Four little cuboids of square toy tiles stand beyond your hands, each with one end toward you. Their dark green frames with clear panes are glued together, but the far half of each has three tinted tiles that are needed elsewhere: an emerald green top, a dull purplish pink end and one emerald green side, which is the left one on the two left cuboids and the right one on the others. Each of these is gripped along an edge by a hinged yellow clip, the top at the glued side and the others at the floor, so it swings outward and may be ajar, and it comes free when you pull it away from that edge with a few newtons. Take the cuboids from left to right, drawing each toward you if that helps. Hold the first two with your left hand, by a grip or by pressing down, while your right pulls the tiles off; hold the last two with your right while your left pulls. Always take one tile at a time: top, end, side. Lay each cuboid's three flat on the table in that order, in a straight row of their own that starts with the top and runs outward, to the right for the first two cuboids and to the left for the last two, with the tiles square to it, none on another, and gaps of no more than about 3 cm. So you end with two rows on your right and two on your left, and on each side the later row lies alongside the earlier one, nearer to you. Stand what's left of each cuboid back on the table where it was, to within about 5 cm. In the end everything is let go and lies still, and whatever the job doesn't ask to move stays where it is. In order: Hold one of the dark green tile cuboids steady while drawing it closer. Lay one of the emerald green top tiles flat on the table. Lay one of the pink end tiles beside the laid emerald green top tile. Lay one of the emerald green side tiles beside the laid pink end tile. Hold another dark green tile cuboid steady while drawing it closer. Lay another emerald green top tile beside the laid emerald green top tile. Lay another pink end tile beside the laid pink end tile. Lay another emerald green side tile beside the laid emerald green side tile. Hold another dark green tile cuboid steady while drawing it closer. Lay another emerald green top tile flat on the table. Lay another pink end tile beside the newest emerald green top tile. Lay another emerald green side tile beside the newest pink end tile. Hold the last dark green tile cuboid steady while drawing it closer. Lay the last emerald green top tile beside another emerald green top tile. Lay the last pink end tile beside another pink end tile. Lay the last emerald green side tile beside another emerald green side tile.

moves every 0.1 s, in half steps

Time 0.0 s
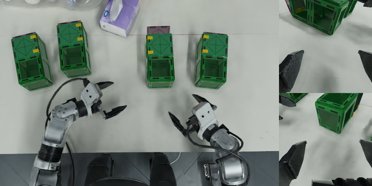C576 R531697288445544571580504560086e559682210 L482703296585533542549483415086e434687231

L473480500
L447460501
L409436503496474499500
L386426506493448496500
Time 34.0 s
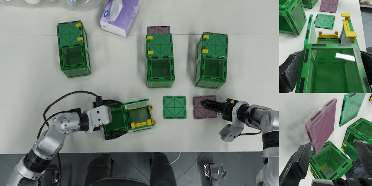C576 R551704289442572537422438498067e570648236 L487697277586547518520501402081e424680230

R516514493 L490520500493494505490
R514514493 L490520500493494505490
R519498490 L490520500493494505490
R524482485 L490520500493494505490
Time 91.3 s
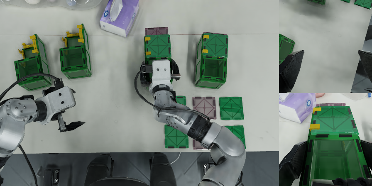C576 R515696320497545589600496505082e552666252 L457679281560577522535500406085e412652233

R500480508505502505490
R500480508505502505490
R498480508505502505490
R499484506
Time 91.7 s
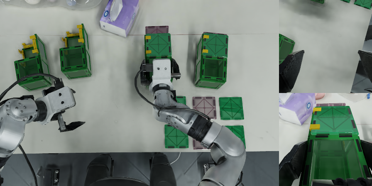C576 R515695321498544590600497504082e552666252 L457679281560577522535500406085e412652233

R499490504
R500494502
hold
hold
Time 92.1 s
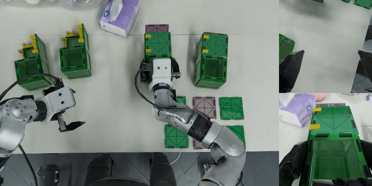C576 R514694321497543590600498504082e552666253 L457679281560577522535500406085e412652233

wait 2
R493488486500486500490
R487476473498470500490
R473464447498448498490
R456460429496432499490
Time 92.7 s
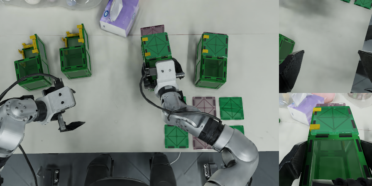C576 R514689316481543588597497523082e559661249 L457679281560577522535500406085e412652233

R451470416496426499490
R452482412496426501490
R455498413496430501490
R463508414496434499490
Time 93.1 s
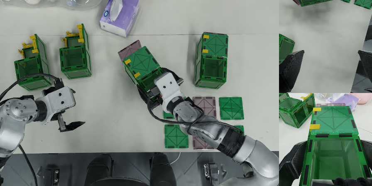C576 R507685303445544571579499561082e566653242 L457679281560577522535500406085e412652233

R467520417497436497490
R471530418497436497490
R473540418496434499490e506518483
R475546417496432499490e503526488
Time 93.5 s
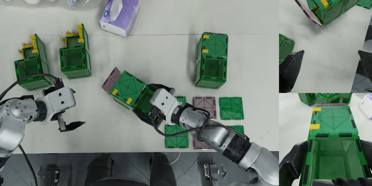C576 R500689289422545543548500588082e568653239 L457679281560577522535500406085e412652234

R484542433498442498490 L513502499500508502495
R483532445500450500490 L525506499499514504495
R490530461498466500490 L544514495497526505500
R497530469494478499490 L557522494496534509500
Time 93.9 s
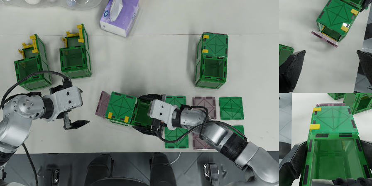C576 R497693281413545521523499597082e568656239 L462678282561577519528501404081e413652237

R501528484496492499490 L569526492496542511500
R501532488494498501490 L575528492495546515500
R504538491 L573530491494546517500
R506542493 L571530493496544518500
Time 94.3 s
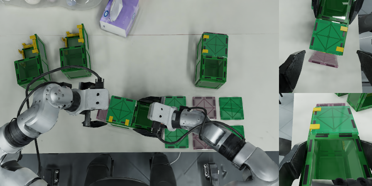C576 R497697280412545518519499598082e567658239 L478681281558581499497501400081e421654251

R506532493 L557528494497536514500
R504524493 L548522496497532512500
R506520491492500498490 L525514499498518508500
R506522491492500498490 L512506501501508504500
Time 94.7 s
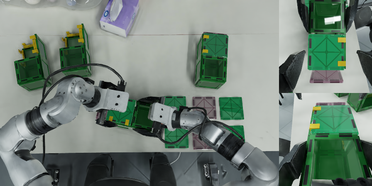C576 R497698280412544517518498598081e567660239 L485685280553584488481499402081e428654258

R506522491493502496490
R506522491493502496490 L504498501
R506520493493502496490 L504496499
R506520493493502496490 L504496499
